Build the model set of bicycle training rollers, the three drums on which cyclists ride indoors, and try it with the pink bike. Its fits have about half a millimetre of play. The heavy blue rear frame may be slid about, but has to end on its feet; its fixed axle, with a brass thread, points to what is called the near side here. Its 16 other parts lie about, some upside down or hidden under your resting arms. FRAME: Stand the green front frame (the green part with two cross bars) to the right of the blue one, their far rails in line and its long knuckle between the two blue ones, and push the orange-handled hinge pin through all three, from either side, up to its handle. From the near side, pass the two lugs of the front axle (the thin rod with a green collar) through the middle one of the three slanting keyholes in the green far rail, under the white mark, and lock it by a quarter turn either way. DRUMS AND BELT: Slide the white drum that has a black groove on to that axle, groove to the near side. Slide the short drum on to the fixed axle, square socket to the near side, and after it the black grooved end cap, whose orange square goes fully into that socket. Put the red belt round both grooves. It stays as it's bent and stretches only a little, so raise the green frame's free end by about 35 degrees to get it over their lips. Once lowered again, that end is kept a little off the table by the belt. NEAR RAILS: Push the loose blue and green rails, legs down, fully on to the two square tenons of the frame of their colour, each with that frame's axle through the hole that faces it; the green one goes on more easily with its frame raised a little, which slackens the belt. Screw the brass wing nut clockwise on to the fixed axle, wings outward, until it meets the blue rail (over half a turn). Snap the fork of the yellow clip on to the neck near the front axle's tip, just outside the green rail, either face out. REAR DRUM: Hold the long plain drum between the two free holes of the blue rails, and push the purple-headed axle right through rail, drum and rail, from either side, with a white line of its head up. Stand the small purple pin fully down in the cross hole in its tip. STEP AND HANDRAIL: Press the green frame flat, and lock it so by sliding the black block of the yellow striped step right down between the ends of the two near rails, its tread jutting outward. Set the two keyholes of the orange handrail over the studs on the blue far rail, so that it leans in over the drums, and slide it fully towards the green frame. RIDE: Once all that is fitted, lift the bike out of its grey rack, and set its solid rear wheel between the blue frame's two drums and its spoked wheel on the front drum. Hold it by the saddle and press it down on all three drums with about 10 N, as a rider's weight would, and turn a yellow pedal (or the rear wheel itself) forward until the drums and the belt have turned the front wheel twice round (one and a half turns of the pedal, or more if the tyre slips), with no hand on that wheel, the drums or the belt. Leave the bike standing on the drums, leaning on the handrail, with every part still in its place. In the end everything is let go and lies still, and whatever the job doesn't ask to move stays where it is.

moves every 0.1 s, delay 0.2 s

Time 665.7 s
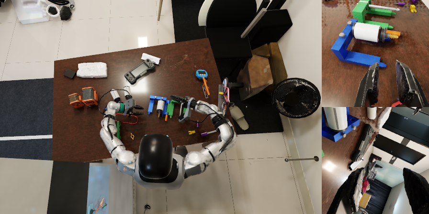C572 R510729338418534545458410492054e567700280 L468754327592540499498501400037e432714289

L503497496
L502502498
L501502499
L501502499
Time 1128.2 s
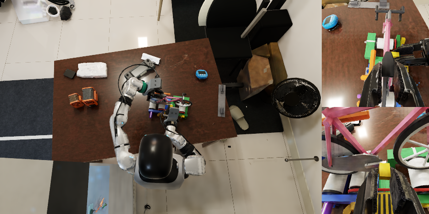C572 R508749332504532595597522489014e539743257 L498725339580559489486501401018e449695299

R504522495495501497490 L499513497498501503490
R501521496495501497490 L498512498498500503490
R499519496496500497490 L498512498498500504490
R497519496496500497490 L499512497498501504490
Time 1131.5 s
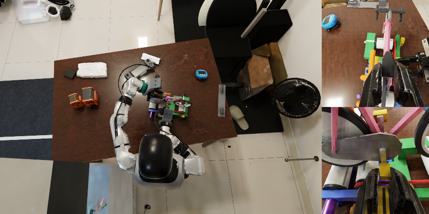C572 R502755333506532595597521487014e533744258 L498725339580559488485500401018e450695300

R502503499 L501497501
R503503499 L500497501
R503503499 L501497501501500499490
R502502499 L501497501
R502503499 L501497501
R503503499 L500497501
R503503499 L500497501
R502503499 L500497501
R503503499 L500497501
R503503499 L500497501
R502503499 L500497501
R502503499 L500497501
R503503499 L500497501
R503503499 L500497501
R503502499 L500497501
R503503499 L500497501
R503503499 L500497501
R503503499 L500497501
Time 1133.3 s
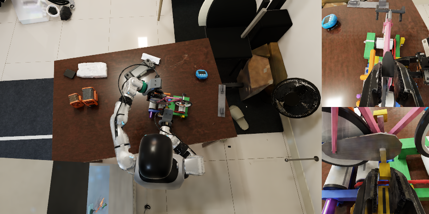C572 R502755333506532595597521487014e533744258 L498725339580559488485500401018e450695300

R503503499 L500498501
R503503499 L500498501
R503502499 L500498501
R503502499 L500498501
R502502499 L500498501
R502502499 L500498501
R503502499 L501498501
R502502499 L501498501
R502502500 L500498501
R503502499 L500498501
R502502499498500499490 L501496502
R502502498 L502494503502500499490
R502502498497500499490 L502494504501500499490
R502502498497500500490 L502494504
R502502498496500500490 L502494505
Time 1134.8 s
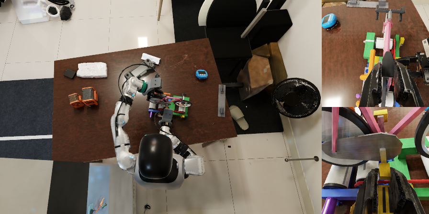C572 R502755332506533594597520487014e533744258 L498725339580559487485499401018e451695300

R503502498496501500490 L502494506502500499490
R503502498496501499490 L502494506
R502502498497500499490 L501494507502500498490
R502502498497500500490 L502494507503500498490
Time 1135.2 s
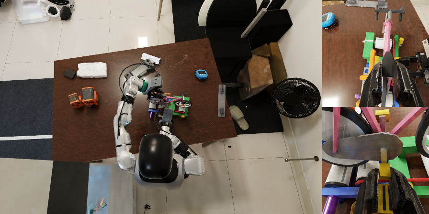C572 R502755332505535593597520487014e533744258 L498725339580559486485496401018e455696300

R501503498496500500490 L500494508503499499490
R502503498497500500490 L500494507503499499490
R502503498 L501494505
R502503498 L501494505
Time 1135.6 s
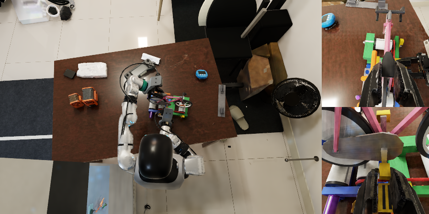C572 R502755332505537593597520487014e533744258 L498725340580558485485495401018e460698301

R502504498 L501494504503501499490
R502503498 L502494504503501499490
R502503498 L502494504503501499490
R503504498 L502494504503501499490
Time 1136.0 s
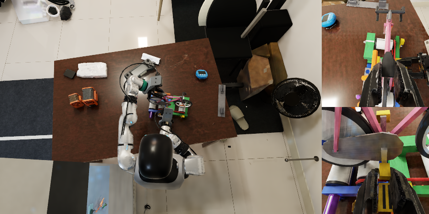C572 R502755332505538593597520487014e533744258 L498725340580558486486495401018e460698301

R503504498 L502494504503501499490
R502503498 L502494504503501499490
R502504498 L502494504503501499490
R503504498 L502494504503501499490
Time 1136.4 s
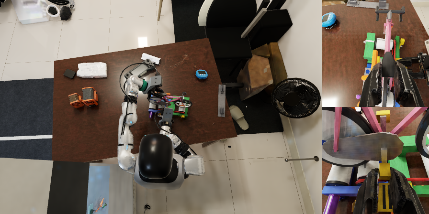C572 R502755332505538592597520487014e533744258 L498725340580558486486495401018e460698301

R503504498 L502494504
R502503498 L502494504
R503504498 L502494504
R502504498 L502494504
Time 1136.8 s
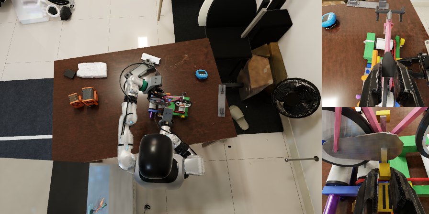C572 R502755332505538592597520487014e533744258 L498725340580558486486495401018e460698301

R502503498 L502494504
R503504498 L502494504
R503504498 L502494504
R502503498 L502494504
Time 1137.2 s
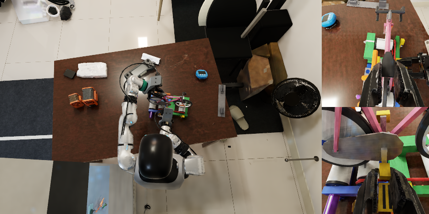C572 R502755332505538592597520487014e533744258 L498725341580558486486495401018e460698301

R502504498 L502494504
R503504498 L501494504
R502504498 L501494504
R502503498 L501495504
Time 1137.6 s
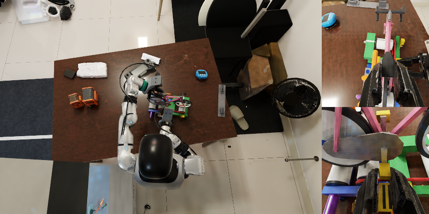C572 R502755332505538593597520487014e533744258 L498725341580558486486496401018e460698301

R503504498 L501494504
R502504498 L501494504
R502504498 L501494504
R504504499499501499515 L500498502502499499490
R505504500499501498515 L499500501501499500490
R506504501499501498512 L499501500
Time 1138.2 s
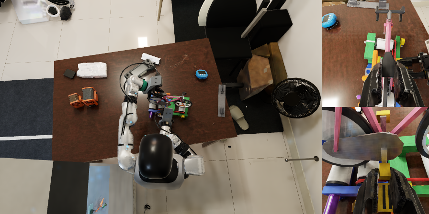C572 R502755331504538592597520488016e533744258 L498725341580558487486496401018e459698301

R509502502500503498500 L500502496
R508499500500503499500 L502503496
R508497497500503499500 L502503498
R508493493 L500502499
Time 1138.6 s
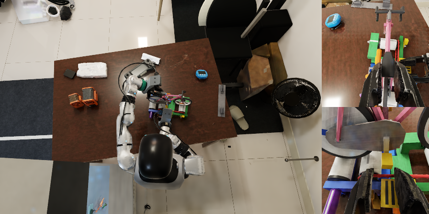C572 R500756331502539592598519490028e533744258 L498725342581558490488499401018e457698301

R507491491501503499500 L499502500500500500490e501501500
R507488490 L499502499e499501500
R507487489 L500502499
R508485489502502500500 L500502499
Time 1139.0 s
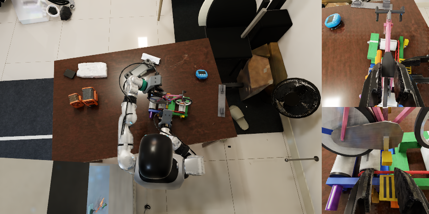C572 R500754327502539592598519490028e534744256 L498725342581557489488498401018e459698301

R508486491503502501500 L500502499
R509488493503502501500 L500502499
R508492497502502500500 L500502499
R508493498502502500500 L500502498
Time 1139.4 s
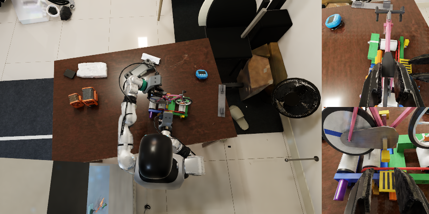C572 R501749324501537593598520491028e535744255 L498725342581557490489499401018e459698301

R509493498502503500500 L499502498
R509492497502503500500 L500502498
R509492497503502500500 L500502498
R509492497503502500500 L500502498
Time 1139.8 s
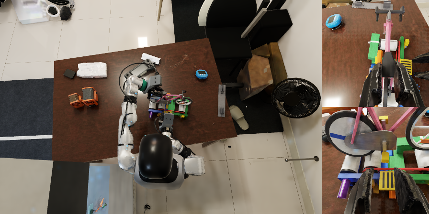C572 R501747322500535594597521492028e536744254 L498725342581557490488499401018e460698301

R509494498502503500500 L500502498
R508496500502503500500 L500502498
R508498501501504499500 L500502498
R508499501501504499500 L500502498
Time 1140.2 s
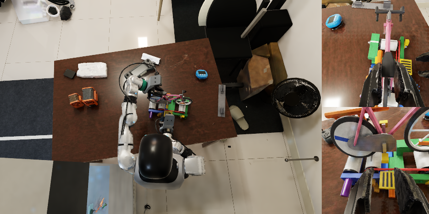C572 R501745321499533594597522494028e537744253 L498725342581557490489499401018e460698301

R508499502501504499500 L500502498
R508499502501503499500 L500502498
R508499502500503499500 L500502498
R508499502500503499500 L500502498
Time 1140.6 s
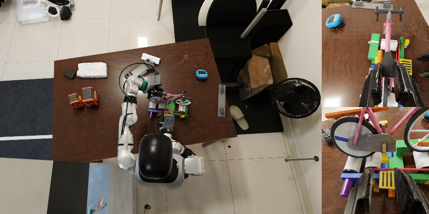C572 R501745321499533594597521493028e537744253 L498725342581557490489499401018e460699301

R507500502500503500500 L500502498
R507499502501503500500 L500502498
R507499502501503500500 L500502498
R507500502500503500500 L500502498
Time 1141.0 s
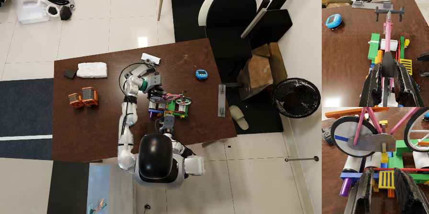C572 R501745321499533594598521494028e537744253 L498725342581557490489499401018e460699301

R507500502500503499500 L500502498
R507500501500503499500 L500502498
R507500501500503499500 L500502498
R507500502500503500500 L500502499
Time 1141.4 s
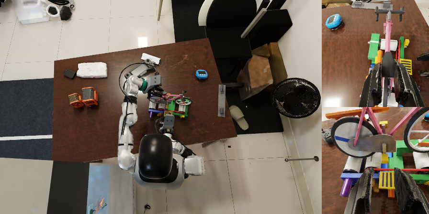C572 R501745321499533594598521494028e537744253 L498725342581557490488499401018e460699301

R507500502500503500500 L500502499
R507500502500503500500
R507504507500504499500
R507508513499505498500
R508512517499506497500
R509512519499506497500
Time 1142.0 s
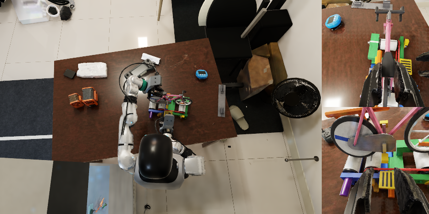C572 R501746322499534594598520493028e537744254 L498725342581557490488499401018e460699301

R510513518499506497500
R509512518499506498500
R509507513499505499500
R509505512500504499500
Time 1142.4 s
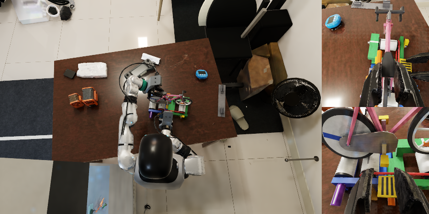C572 R502751327503536593598517490028e535744256 L498725342581557490488499401018e460699301

R509504512501504500500
R508504511501504500500
R508503510501504500500
R508502510501504500500
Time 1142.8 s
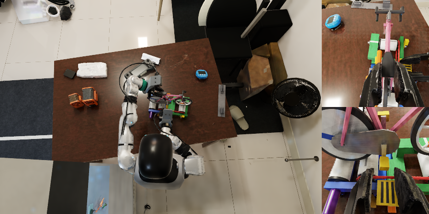C572 R502753330504537593598516489028e534744258 L498725342581557490488499401018e460699301

R508501510501503500500
R508500510501503500500
R508500509501503500500
R509500509501504500500
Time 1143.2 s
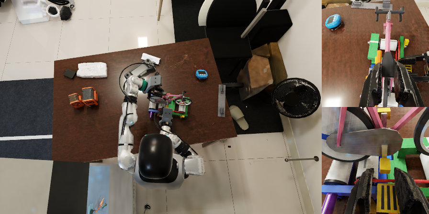C572 R502755332504536593598516490028e534744259 L498725342581557490488499401018e460699301

R509500509501504500500
R508498507501504500500
R508498505501504500500
R507497504501503501500
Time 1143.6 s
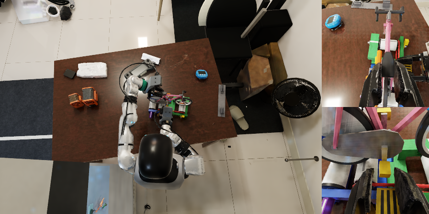C572 R502755334504537593598515489028e534744260 L498725342581557490488499401018e460699301

R508497504501503501500
R508497504501503500500
R508496504502504500500
R508496504502504500500
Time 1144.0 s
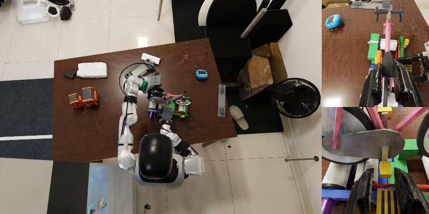C572 R502756334504537593598516490028e534744260 L498725342581557490488499401018e460699301

R508497504501504500500
R508497504501504500500
R508497504501503500500
R508497504501503500500
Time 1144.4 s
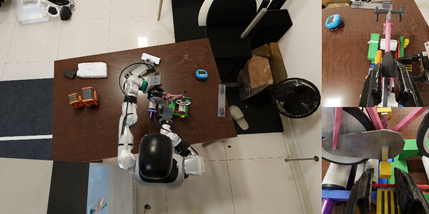C572 R502756334504537593598516489028e534744260 L498725342581557490488499401018e460699301

R508497504501504500500
R508497504501504500500
R508497504501504500500
R508497504501503500500
R508497504501503500500
R509496504501504500500
R509494505501504500500
R510493506502504499500
R510492506502503500500
R510494505501503500500
R509495505501503500500
R509496504501504500500
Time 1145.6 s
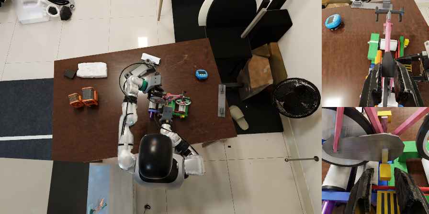C572 R502755334504536593598516490028e534743261 L498725342581557490488499401018e460699301

R509496504502504500500
R509496504501504500500
R509496504501504500500
R509497504501504500500
R508496504502504500500
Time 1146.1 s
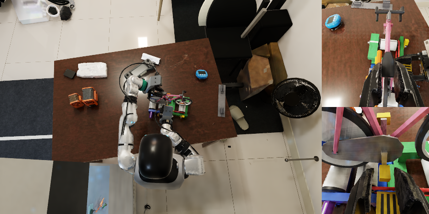C572 R503754335504537593598516490028e534743261 L498725342581557490488499401018e460699301

R508496504502504500500
R508497504501504500500
R508497503501503500500
R508497503501503500500
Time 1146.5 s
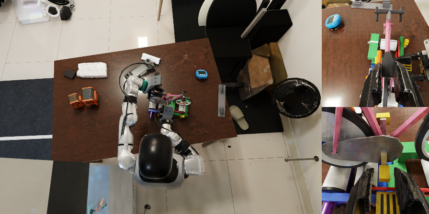C572 R503754335504537593598516490028e534743261 L498725342581557490488499401018e460699301

R508497503501503500500
R508497503501504499500
R508497503501504499500
R507497503501503500500
R505497503
R505497503
R506498503
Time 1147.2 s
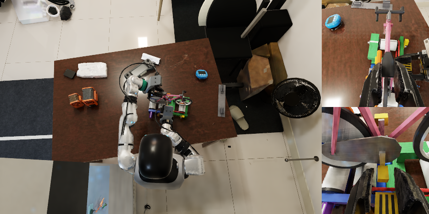C572 R503754335505536593598516489028e534743261 L498725342581557490488499401018e460699301

R506497503
R506497503
R506498503
R506497503
R505497503
R505498503
R505497503
R505498503501502500472
R505498503501502500472
R505497503501502500486
R505498502501502500487
R506498503501502500487
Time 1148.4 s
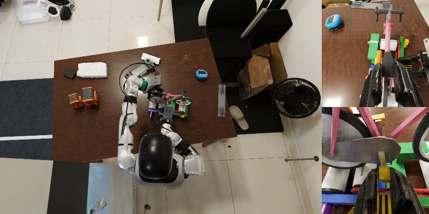C572 R503754335505536593598516489014e534743261 L498725342581557490488499401018e460699301

R506498503501502500487
R505498503
R505498503
R506498502
R506498502
R505498503
R505498503
R506498502
R506498502
R505497503
R505498503
R506498502
R506498503
R505498503
R505498501500503500490
R505498500
R504498499499503500490 L500500499500501500490
R503498498
R503498498498503500490
R503498498498503501490 L500500500500501500490
R502498498498502501490
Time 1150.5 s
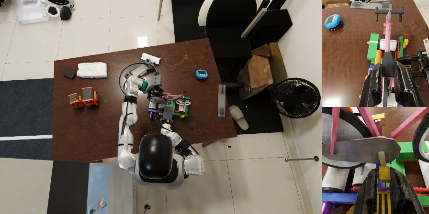C572 R503754334505537593598515488014e534743261 L498725342581557489487499401018e460699301

R502498498 L500500500
R502499497499502501490 L500500500500502500490
R501499497499503501490
R502499497498503501490
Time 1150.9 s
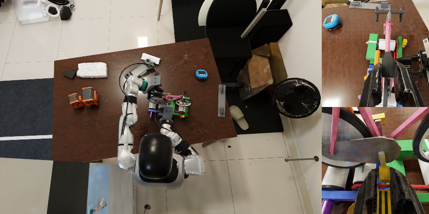C572 R503754334506539592598515487014e534743261 L498725341581557488487498401018e460699301

R502499497498503501490
R502499497
R502499498
R502499499
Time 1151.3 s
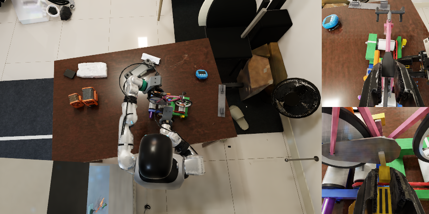C572 R503754333507541591598515486014e533744261 L498725341581557487486498401018e460699301

R503499499
R503499499
R503499499
R503499499
R503499500
R503499500
R503499499
R503499499
R503499500
R503499500
R503499500500502501515 L500500502501500500521
R503498499500502501515 L500500501501500500521
R502498500500502500512 L500498500501500500517
R503499500 L502492501
